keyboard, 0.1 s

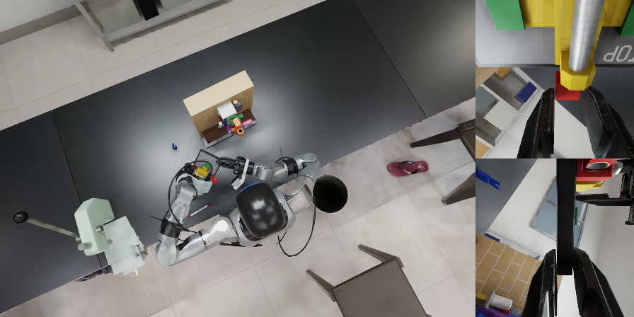R -77 1001 214, -97 -2 23, -11 -84 -53, 12. L -195 1000 188, -13 77 63, -45 52 -73, 22. Camera 1189, -1 98 22, 100 1 0

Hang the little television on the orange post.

R> x12 L> d2 s1 x12
